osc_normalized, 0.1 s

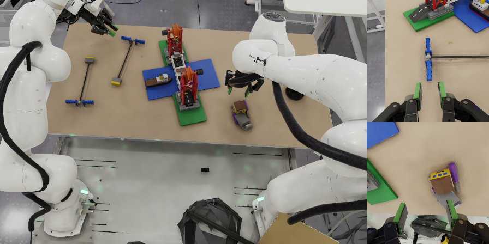R 380 -240 107, -17 13 -98, -8 -99 -12, 60. L 717 304 58, -16 -75 -64, -98 21 0, 27. Camera -224 -27 1051, 44 0 -90, 4 -100 2

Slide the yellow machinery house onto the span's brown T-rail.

[-0.010, -0.017, -0.021, -0.008, -0.023, 0.033, -0.47, 0.000, 0.000, 0.000, 0.000, 0.000, 0.000, 0.35]
